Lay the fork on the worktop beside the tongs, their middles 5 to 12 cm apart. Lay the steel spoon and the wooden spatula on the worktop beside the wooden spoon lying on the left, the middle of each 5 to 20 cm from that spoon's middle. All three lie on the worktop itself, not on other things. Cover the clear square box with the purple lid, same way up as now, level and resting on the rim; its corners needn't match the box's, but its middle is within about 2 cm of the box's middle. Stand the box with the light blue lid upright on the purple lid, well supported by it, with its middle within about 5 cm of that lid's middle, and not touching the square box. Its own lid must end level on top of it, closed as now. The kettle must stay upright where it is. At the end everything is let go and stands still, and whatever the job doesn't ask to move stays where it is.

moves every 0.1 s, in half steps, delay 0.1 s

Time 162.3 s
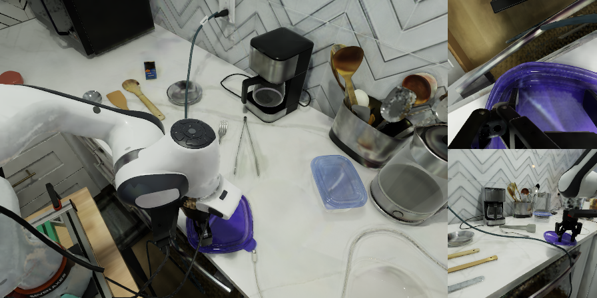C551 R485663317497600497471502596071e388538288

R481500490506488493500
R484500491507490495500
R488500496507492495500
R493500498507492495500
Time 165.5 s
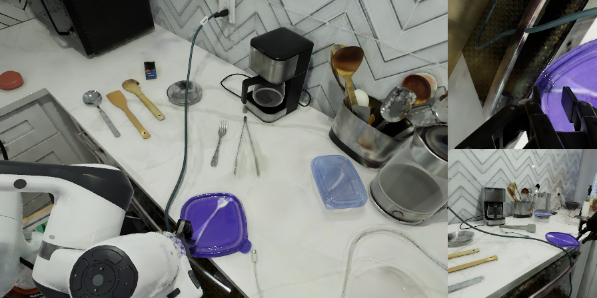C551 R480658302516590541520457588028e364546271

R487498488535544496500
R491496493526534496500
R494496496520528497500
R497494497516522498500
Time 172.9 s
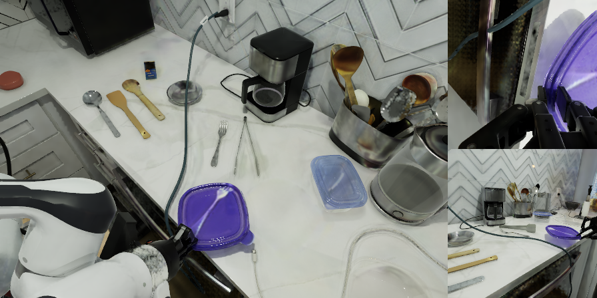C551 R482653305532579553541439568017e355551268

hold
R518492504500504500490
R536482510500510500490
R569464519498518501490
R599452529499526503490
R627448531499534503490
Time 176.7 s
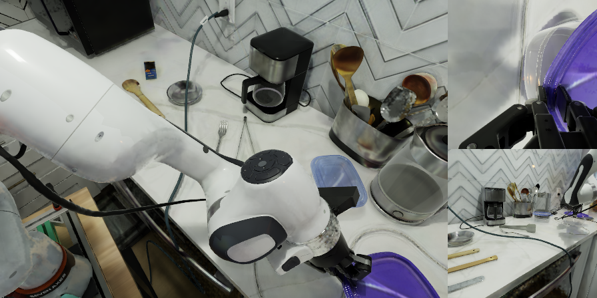C551 R563644283554581478574442467017e424545307

R504498500
hold
hold
hold
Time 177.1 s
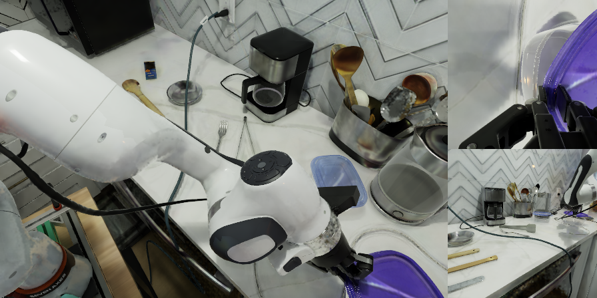C551 R564643283555581478574441469017e424546308

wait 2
R498508501
R498518501
R498524501
R498528501
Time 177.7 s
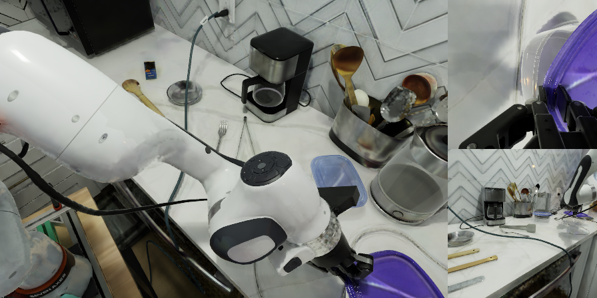C551 R564644283555580478574441469017e425546308

R496526501
R496524500
R496520500
R494516500
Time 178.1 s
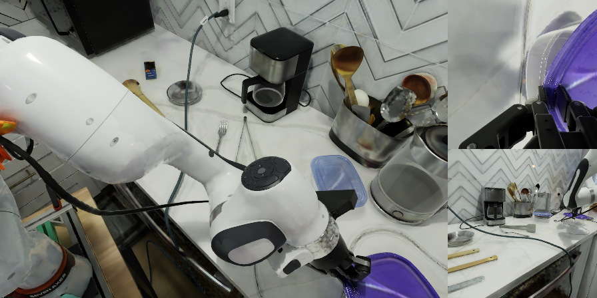C551 R564647283555580478574441469017e427547309

R494514502
R494512502
R494510502
R494506502
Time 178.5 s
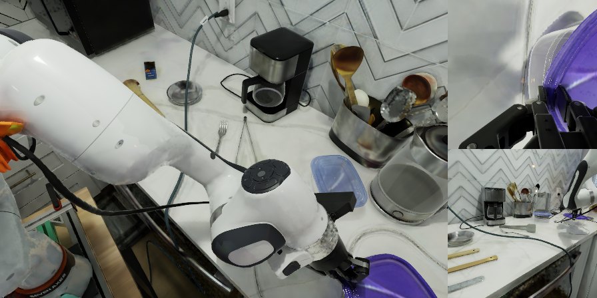C551 R564649283555580478574440469017e428548309

R494504502
R493504503
R494504502
R494502502
R496500501
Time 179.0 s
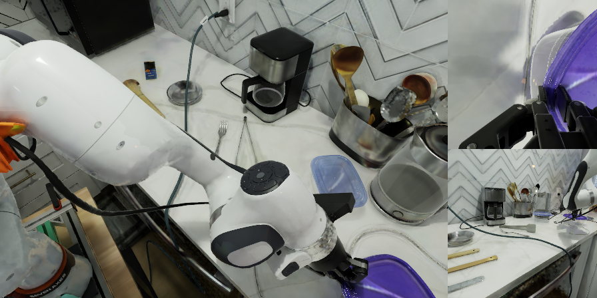C551 R564650283555580478574441469017e428548310

hold
hold
hold
hold
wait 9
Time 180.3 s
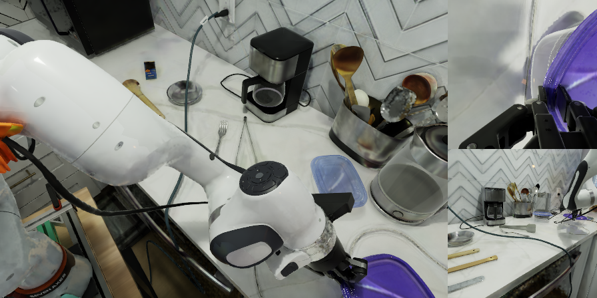C551 R564649283555580479574441469017e428548309

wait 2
R500500500500500500514
R500500500500500500514
R500500500500500500514
R500500500500500500506
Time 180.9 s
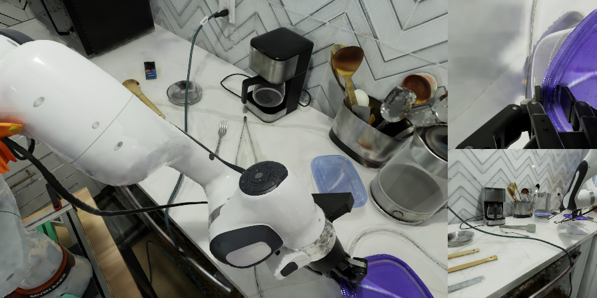C551 R564649283555580479574441469025e427548309

R489484504
R478470508
R464448518
R452436527
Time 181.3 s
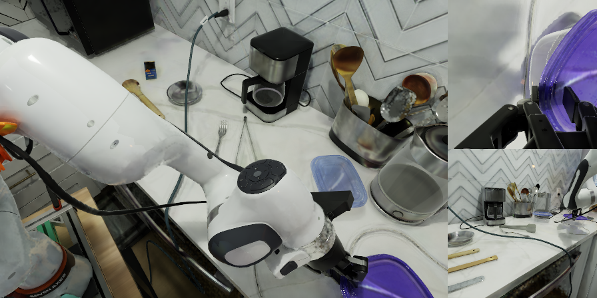C551 R563647283556580479574440470031e426547309

R457446538495488504500
R468460544488474507500
R485474557478456510500
R500484568466440513500
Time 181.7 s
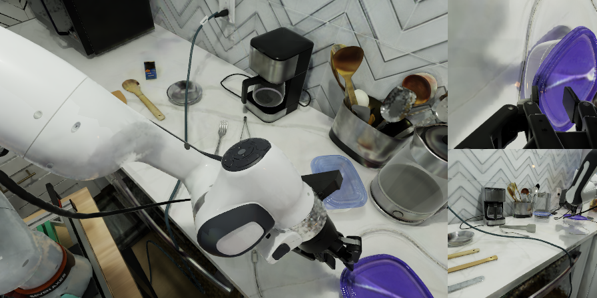C551 R559639289558579481576439479031e418543305

R511486581460430513500
R520488587457426512500
R525486584455424511500
R530484580455424511500
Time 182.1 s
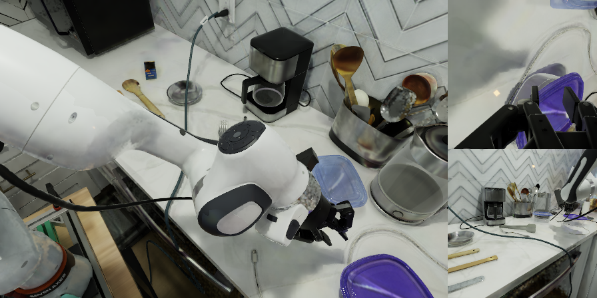C551 R559637301560579488580442513031e416542304

R533484577453424511500
R535488577453424511500
R538492578453424511500
R540496579453424511500
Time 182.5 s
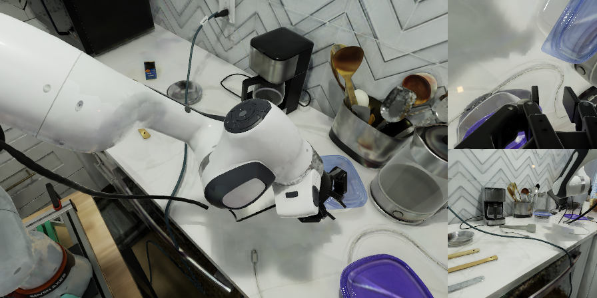C551 R562633317561579497564453560031e417543306

R543502580451424512500
R545504579451424512500
R550508577451424512500
R555512573451424512500
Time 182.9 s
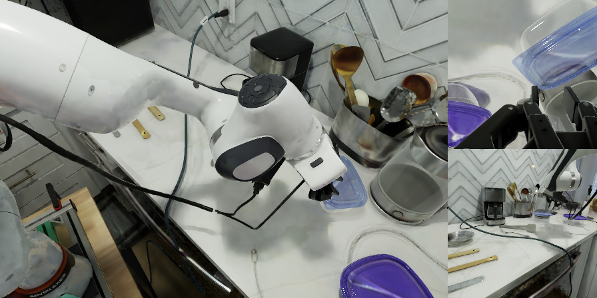C551 R565630330558582503534472590031e420544309

R565516570454424513500
R572520567456426512500
R599528570467450510500
R622536574479474508500
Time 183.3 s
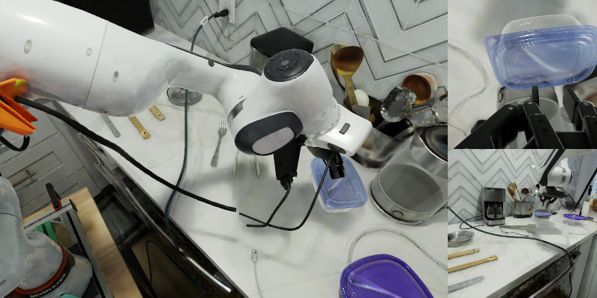C551 R570629341552585507497493600031e426548312

R632544566487490505500
R632550555491496504500
R617550539493500503500
R600546527495502504500
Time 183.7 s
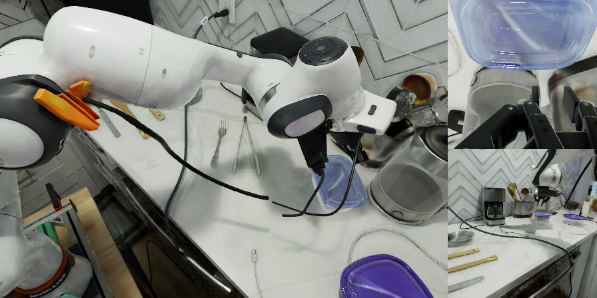C551 R584630350551586507489498599031e438556318

R578538520
R562532517
R544526514
R530526510
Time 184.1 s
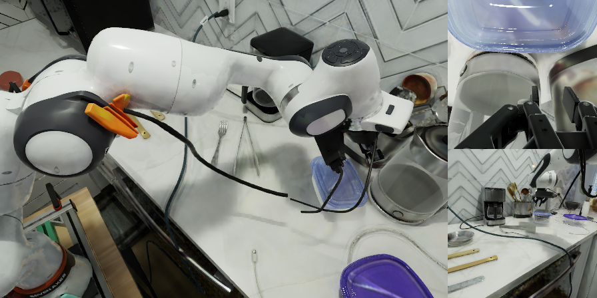C551 R594633353551586507489499599031e446565321

R520526507
R515526505
R512528504
R510528503
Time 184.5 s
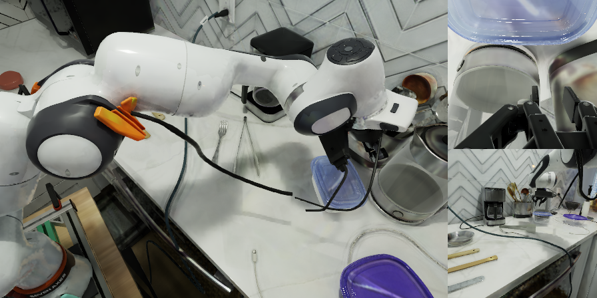C551 R595633354551586506489499599031e448567322

R510524503
R510516503
R507506502
hold
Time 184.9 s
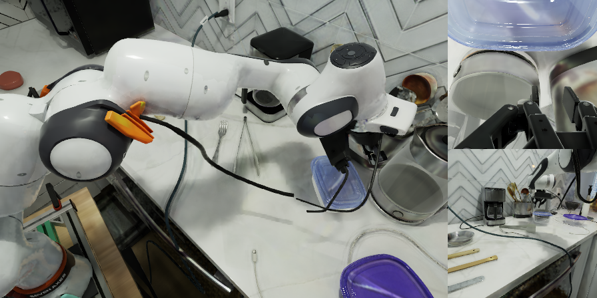C551 R596636354549587506489500599031e450570322

R499494498
R497494497
R495496498
R495500498
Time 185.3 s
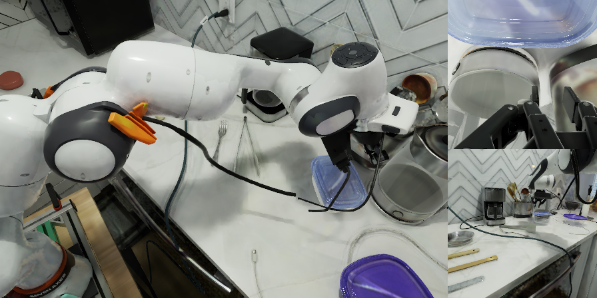C551 R597636354550587505489500599031e450571323

R495500498
R493500498
R494500500
R494500500
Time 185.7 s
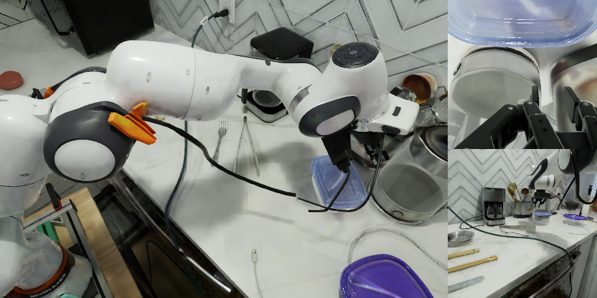C551 R597636354550587505489500599031e450571323

R494500500
R492522496
R491542493
R490556491
R492558490
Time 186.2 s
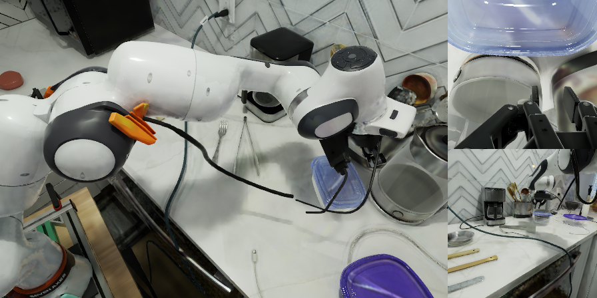C551 R596638354548587505490500599031e450571323

R492548495
R489538498500500494500
R481524505500490494500
R474512510502484493500
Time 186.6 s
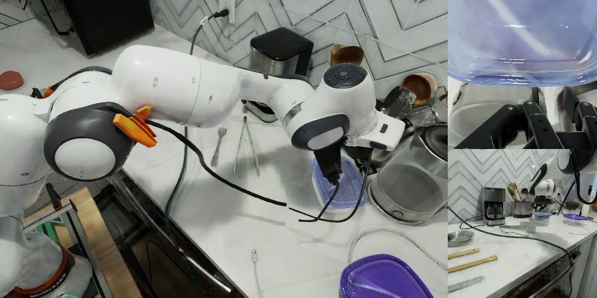C551 R594647352547588504490501600031e450570323

R463502514502470495500
R451494518502458495500
R444490517503450497500
R438488512502448495500
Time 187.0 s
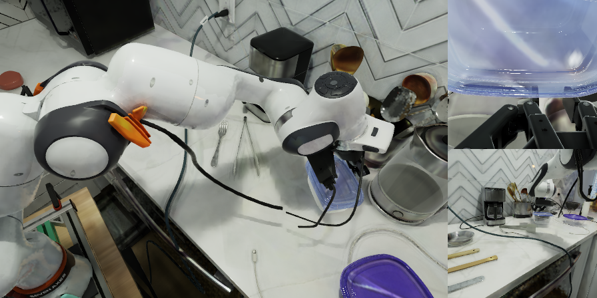C551 R590650354547588510479500598031e448567322

R439486508500448496500
R438488506500448494500
R446488503500454494500
R453490501502460493500
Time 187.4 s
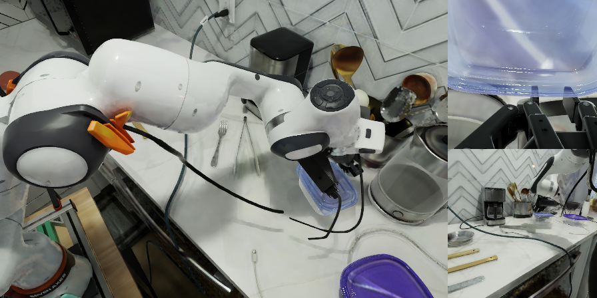C551 R582649356542588522456499590031e445562316

R463490499502468493500
R471492498500474494500
R480492497500480494500
R486492497500484494500
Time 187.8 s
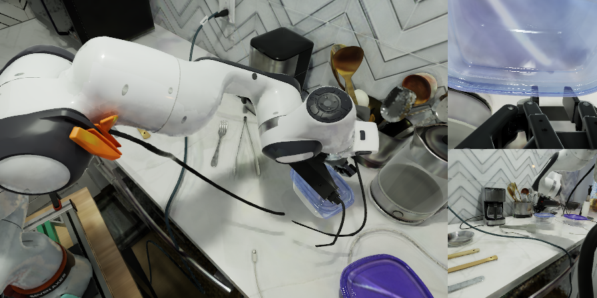C551 R576649356539588528444499583031e442558312

R490490497500488494500
R496490495500492494500
R499490496500494496500
R500490496500496496500
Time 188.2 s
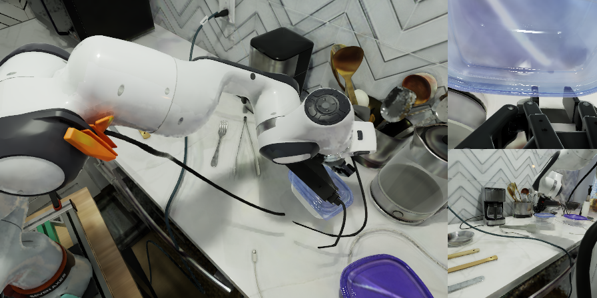C551 R575649357538588529440499580031e441557312

R501490497500496496500
R500492496500496496500
R501494497
R502496499
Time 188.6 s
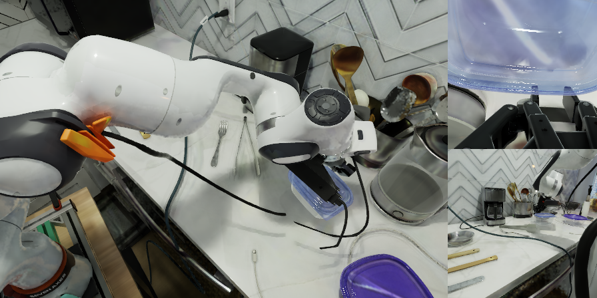C551 R574648356538587530439500579031e441557311

hold
hold
hold
hold
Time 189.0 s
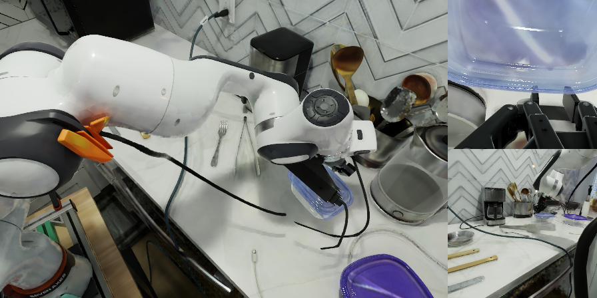C551 R574648356539587530438500579031e441557311

hold
hold
R504476500500500500540
R505452502500500500540
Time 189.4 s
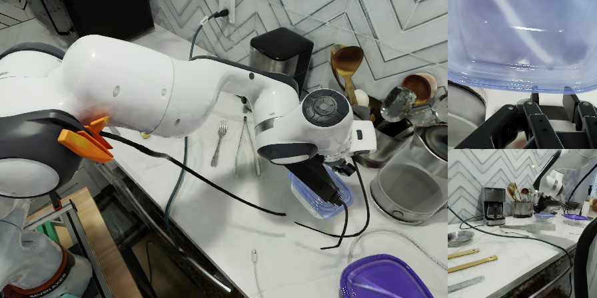C551 R574648356539587530438500579032e440556311

R498434501494496500540
R487426499487492505540
R472440493463476510540
R464454490441464514533
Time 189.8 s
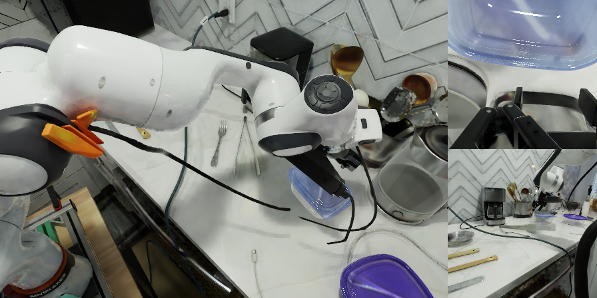C551 R574640357539587530435503576067e438555311

R456470485423454516523
R453478483415450517514
R454486479408446516500
R457488476405444514500
